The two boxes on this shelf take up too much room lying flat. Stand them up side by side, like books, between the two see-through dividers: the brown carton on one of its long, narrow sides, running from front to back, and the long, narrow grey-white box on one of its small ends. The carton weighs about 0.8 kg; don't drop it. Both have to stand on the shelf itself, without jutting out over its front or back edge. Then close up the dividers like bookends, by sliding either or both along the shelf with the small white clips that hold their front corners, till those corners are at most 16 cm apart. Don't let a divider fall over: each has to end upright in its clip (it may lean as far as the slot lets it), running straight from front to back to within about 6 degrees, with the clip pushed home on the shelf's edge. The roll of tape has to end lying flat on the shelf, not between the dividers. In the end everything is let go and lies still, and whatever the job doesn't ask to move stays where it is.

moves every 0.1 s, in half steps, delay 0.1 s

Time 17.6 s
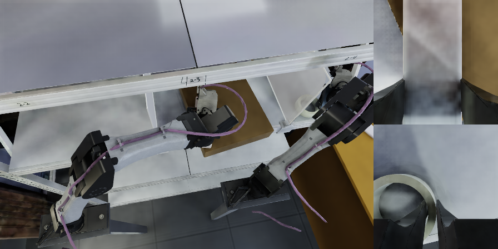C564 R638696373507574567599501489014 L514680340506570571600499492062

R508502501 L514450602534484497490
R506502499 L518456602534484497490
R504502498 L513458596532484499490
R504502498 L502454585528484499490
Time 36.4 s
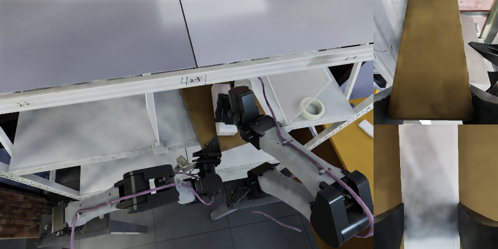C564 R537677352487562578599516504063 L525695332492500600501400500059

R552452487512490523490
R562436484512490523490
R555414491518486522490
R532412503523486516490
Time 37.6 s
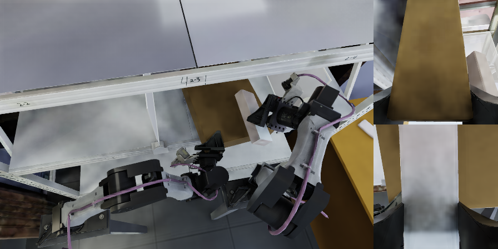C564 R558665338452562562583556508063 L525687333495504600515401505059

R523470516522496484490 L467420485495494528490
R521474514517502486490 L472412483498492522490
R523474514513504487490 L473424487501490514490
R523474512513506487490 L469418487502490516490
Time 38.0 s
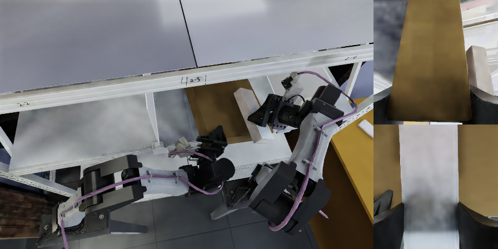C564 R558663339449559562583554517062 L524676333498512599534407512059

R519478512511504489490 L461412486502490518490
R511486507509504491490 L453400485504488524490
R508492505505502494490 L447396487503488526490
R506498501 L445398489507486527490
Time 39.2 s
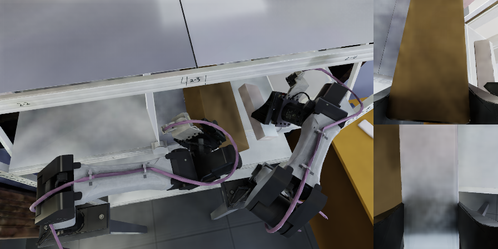C564 R560660340453558567586548518062 L513653327499527596578441517061

L420408518523482536490
L415410524523482536490
L411410527524480539490
L405422531524480543490
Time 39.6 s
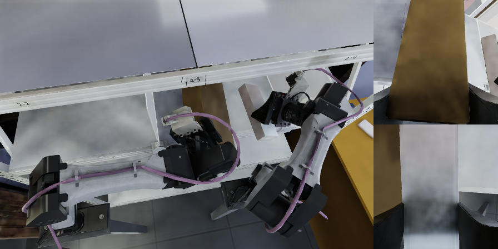C564 R560660340453558567586548518062 L509649326500529596589456514061

L398432532526478547490
L394442532525476551490
L388452533527474553490
L396454532528472543490
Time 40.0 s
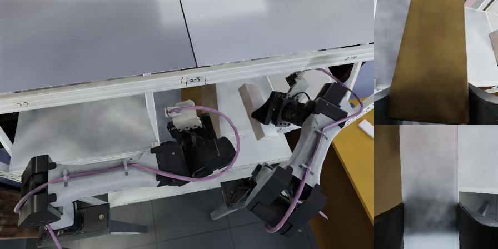C564 R560660340453558567586548518062 L505646326501530595596472508061

L396460534530470547490
L394464536529470553490
L398466534529470549490
L396472536529468549490
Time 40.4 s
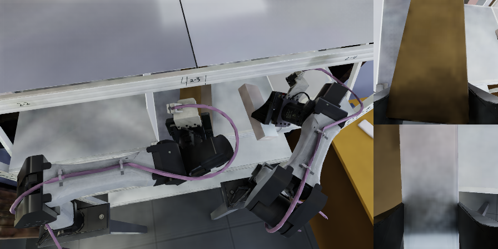C564 R560660340453558567586548518062 L503645327501530595598481505061

L396478538531466549490
L396480538531466549490
L398484540534464547490
L397486542534462544490
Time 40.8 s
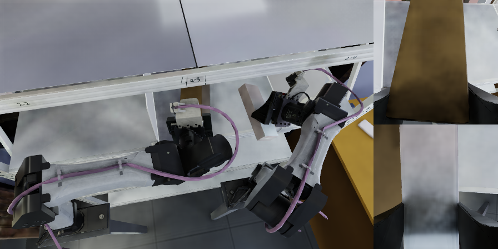C564 R560660340453558567586548518062 L503645327502529596599486502061

L401486543533460537490
L404486541531458531490
L402486539529456529490
L400488538527456529490
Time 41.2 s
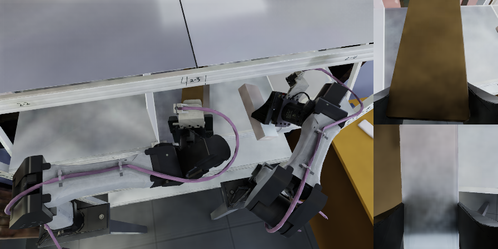C564 R560660340453558567586548518062 L504645328504525597599489499061

L400486536528454527490
L400486536528454527490
L400486536528454525490
L402486537528454525490
L402484537528456525490
L402484537528456525490
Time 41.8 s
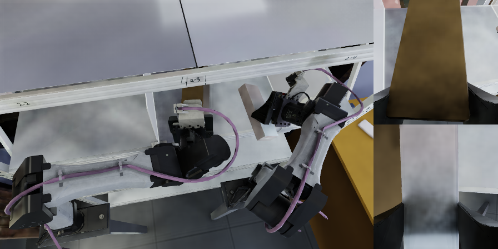C564 R560660340453558567586548518062 L504645328504525597599490499060

L402486537528456527490
L404486537528456527490
L404484537528456527490
L404486535528456527490
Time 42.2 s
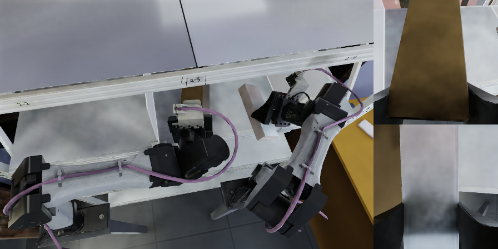C564 R560660340453558567586548518062 L503645328504525597599489499060

L404484535526454527490
L404486535526454527490
L406484535528456525490
L408484535528458527490
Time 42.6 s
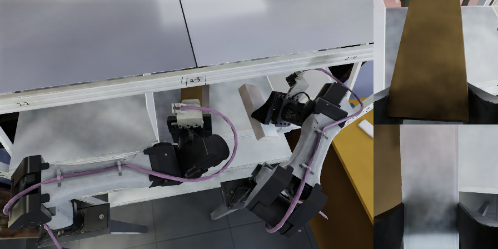C564 R560660340453558567586548518062 L503645328503525597599489500060

L408486535527456529490
L408486535528456527490
L408484535528456527490
L410484533528458527490
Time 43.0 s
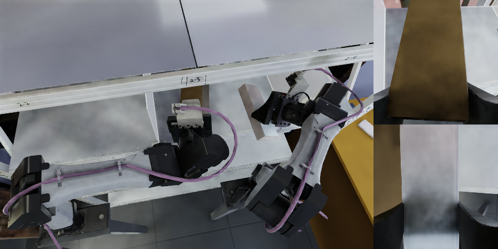C564 R560660340453558567586548518062 L503645328503525597599489500060

L410484533528458527490
L410484533528458527490
L410484533528456527490
L410484533528456527490
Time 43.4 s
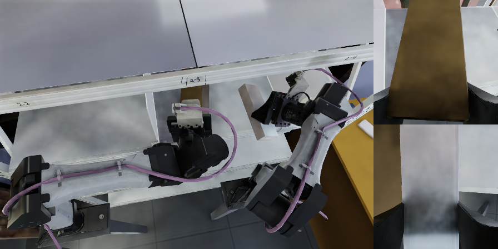C564 R560660340453558567586548518062 L503645328503525597599489499060

L411484531528458527490
L410484533528458527490
L411484531528458527490
L411484531526456527490
L411484531526456527490
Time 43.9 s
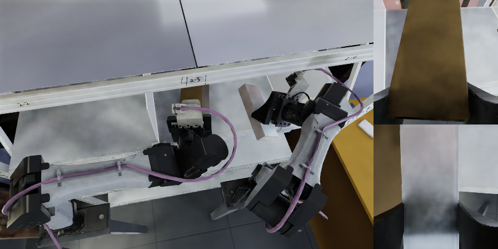C564 R560660340453558567586548518062 L503645328503524597599489499060

L412484532526458527490
L414484532527458529490
L414484532527458529490
L414484532527458529490
L414484532527458529490
L414484532527458529490
L415484530527458529490
L415484530527458529490
L414484532527458529490
L415482530527460529490
L415484530527460529490
L500500500500500500490
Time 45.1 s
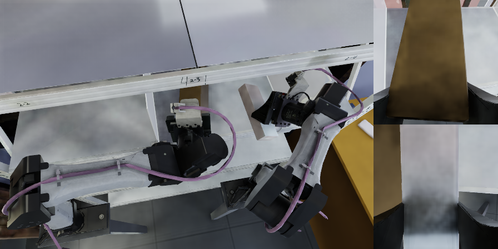C564 R560660340453558567586548518062 L502645329503525597599489500060

hold
hold
L496498502
L496498502
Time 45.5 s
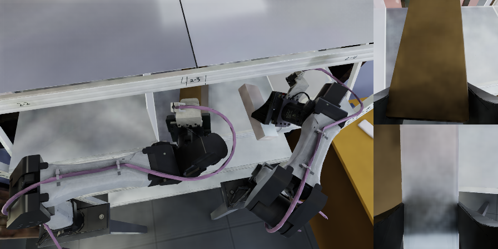C564 R560660340453558567586548518062 L502645329503526597599489500060

L513498495504500504490
L529496489503502506490
L539498490505502511490
L543502488505502513490
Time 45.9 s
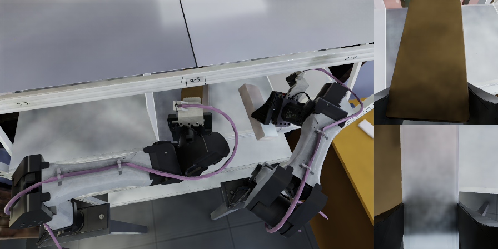C564 R560660340453558567586548518062 L504645329504526596600492498060

L542504486507502511490
L537504488507500511490
L527502489505498507524
L517502490506498501524
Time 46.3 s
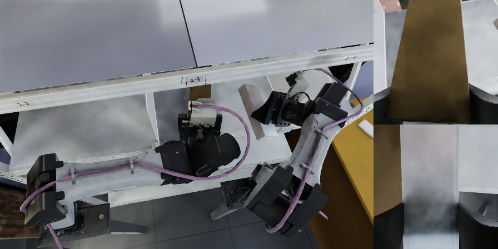C564 R560660340453558567586548518063 L508646329504527596600500496061

L505516488510498499521
L504518484515498489500
L498530484517496490500
L497524486519496490500
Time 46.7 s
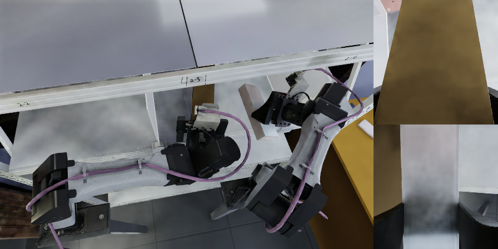C564 R560660340453558567586548518063 L508653330503525597600508495083

L497512486519496490500
L498508484517494492500
L498506484517494494500
L498506484515494491500
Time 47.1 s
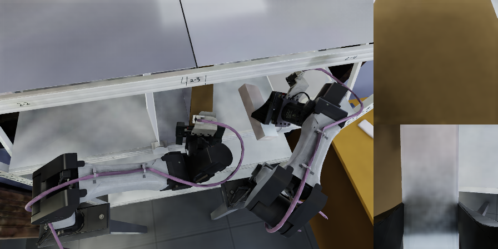C564 R560660340453558567586548518063 L507658331504519598600507495083

L500510482513494493500
L500512482511494495500
L502516482511494493500
L504514480509494491500
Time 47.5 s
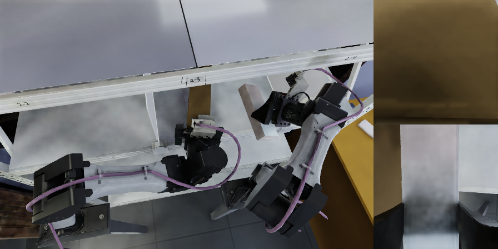C564 R560660340453558567586548518063 L506659331503514599600508495083

L506508482511494487500
L510502483516494481500
L508500483512496485500
L504498478507496491500
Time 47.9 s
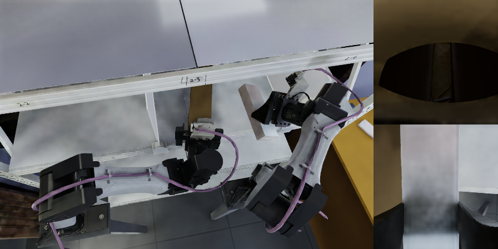C564 R560660340453558567586548518063 L507661332504509600600505496083

L502496478505496490500
L504496478505494486500
L504496478503494486500
L504498478504494484500
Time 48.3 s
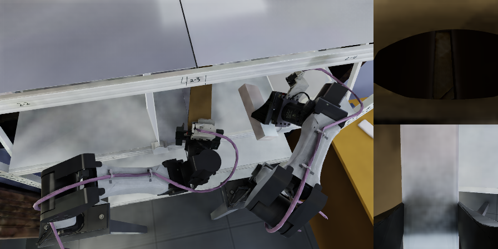C564 R560660340453558567586548518063 L507661332503508600600508496083

L506498478504496484500
L508498483501498486500
L512498485501502490500
L513498489501504492500
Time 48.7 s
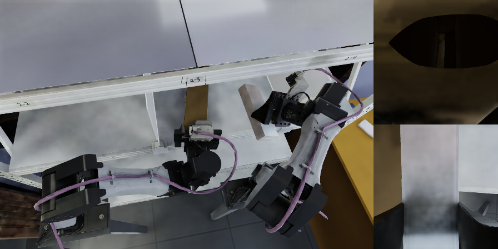C564 R560660340453558567586548518063 L505661331499507600600504500083

L511498495
L506498499
L504498498
L504498500
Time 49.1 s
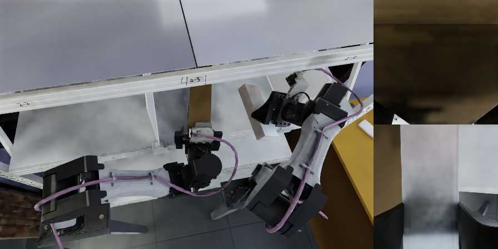C564 R560660340453558567586548518063 L506661330500506600600502500083

L504498500
L504498500
hold
hold
hold
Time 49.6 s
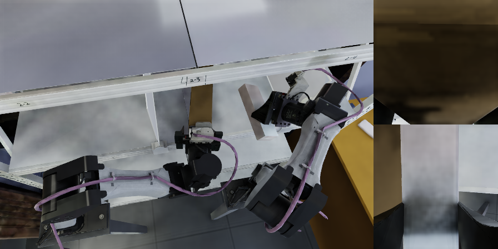C564 R560660340453558567586548518063 L507661330501506600600501499083

hold
hold
hold
R494502501493502505490 L504498500500502502460
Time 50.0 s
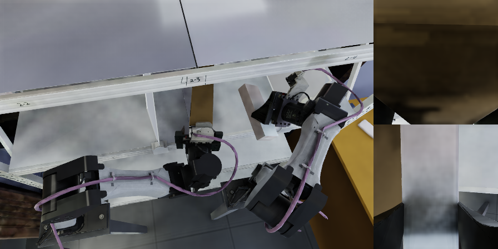C564 R560660340453558567586548518063 L507661330502506600600501498083

R488504501485504511490 L510498501500506502460
R484506500476510516490 L508500501500506504460
R482506500470514519490 L506500501499506506460
R482510498464520521490 L506500501499504506460
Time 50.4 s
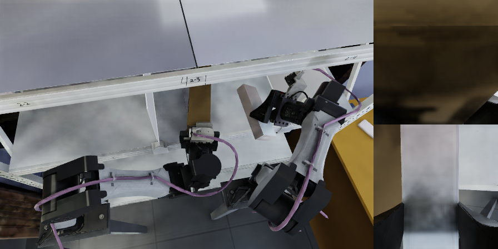C564 R559661340451560563583554513063 L508661330504506600600499496061

R482512496462522522490 L504500500500504504460
R478516494457524524490 L502494502504502504460
R477518492457526524490 L498488502508500503490
R477518492455526524490 L485480513514494503490
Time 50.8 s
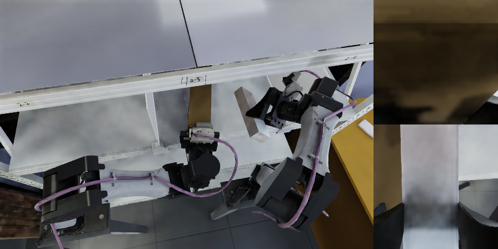C564 R555663340449565556576565494063 L509661330505505600600500495060

R477516492455526524490 L472472523516488506490
R474514495455526524490 L448472535511478509490
R474508499458526522490 L431470544507470511490
R472506501456526522490 L415466550505464507490
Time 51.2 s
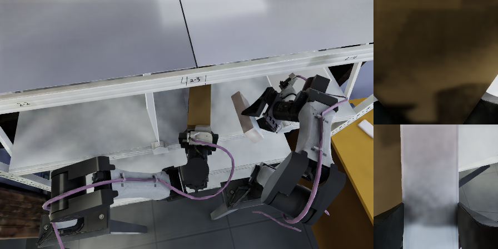C564 R551665339446570547566570472063 L508660331505498600600499495060

R472504501456526522490 L402460553504460502490
R470504503456526520490 L403462551502460500490
R470504503456528520490 L409462545502462500490
R468508499454528520490 L413460550502464498490
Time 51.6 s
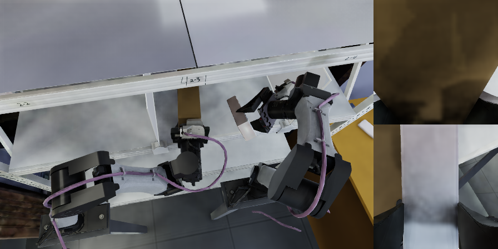C564 R546665338443572538553568450063 L499659336495496600600501505059

R466512497452528521490 L414462554502466500490
R465514493452528521490 L426464555502474498490
R463518488450528521490 L436464556502478498490
R461520484449528523490 L461460550503486494490
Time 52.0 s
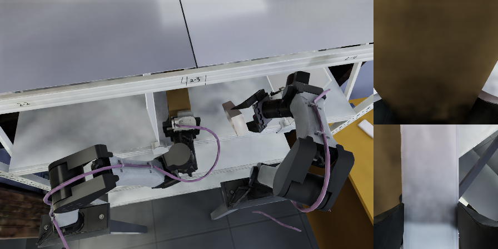C564 R541666339439573530539560430063 L491658342485495599599501515059

R460524480445526525490 L479456546505492492490
R458522480445526525490 L486468539503494494490
R457516484448526523490 L490482539503496494490
R464506494456524520490 L487490535500496496490
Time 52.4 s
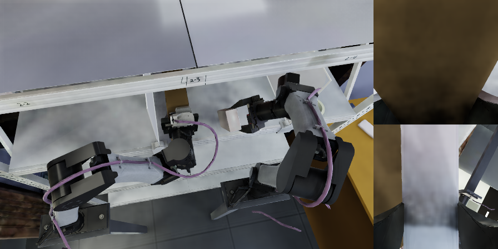C564 R536667337435573521525547415063 L490659344484495599599502516059

R472498503462520516490 L483496530
R479496508471516511490 L481500530500496498490
R483492510479512508490 L479502530
R483490512479512506490 L481502528
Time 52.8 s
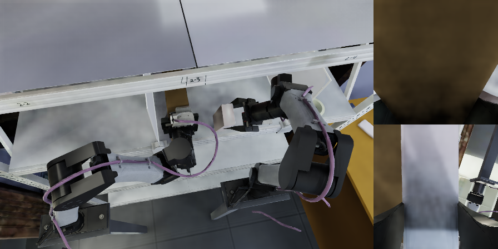C564 R531667338431571514512530405063 L490659345484496599599501516060

R483494512475512508490 L481502528
R481498510471512507490 L481502528
R485500509477508506490 L481500528
R490502503478510504490 L481500528
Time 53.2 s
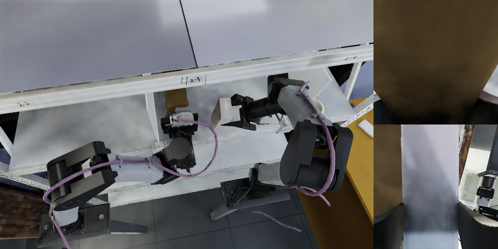C564 R529666340430571510506520402063 L490659345484496599599501516060

R494504501476510502490 L484500525
R496504500482508500490 L486502515
R496504502488504499490 L496500504
hold
